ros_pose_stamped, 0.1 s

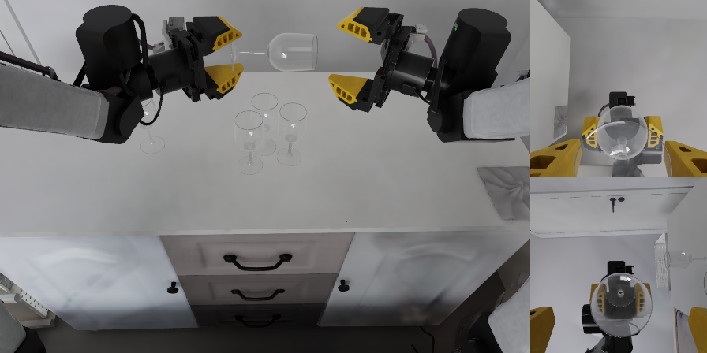R 430 -136 274, 51 86 -1, -3 1 -100, 85. L 436 30 273, 50 -87 -2, 2 -1 100, 53. Camera -80 -5 602, 63 -2 -78, -2 -100 1
right_pose: {position: {x: 0.4302, y: -0.1357, z: 0.2736}, orientation: {x: -0.683, y: 0.198, z: -0.173, w: 0.682}}
right_gripper: {position: 0.0854}
left_pose: {position: {x: 0.4357, y: 0.0301, z: 0.2733}, orientation: {x: 0.689, y: 0.187, z: 0.175, w: 0.678}}
left_gripper: {position: 0.0527}

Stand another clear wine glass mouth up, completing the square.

right_pose: {position: {x: 0.4328, y: -0.1366, z: 0.2707}, orientation: {x: -0.682, y: 0.197, z: -0.180, w: 0.681}}
right_gripper: {position: 0.0862}
left_gripper: {position: 0.0479}
